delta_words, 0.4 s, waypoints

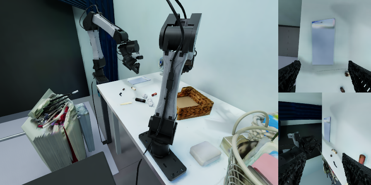R 145 292 787, -47 46 75, 23 89 -40, 72. L -38 341 944, 34 91 22, 55 0 -84, 94. Camera 437, 0 48 87, 100 0 0

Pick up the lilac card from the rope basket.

R left 6 up 1 away 2 tipaway 1 ccw 2 tipleft 1 close 1 L left 1 down 1 away 4 tipaway 1 ccw 1
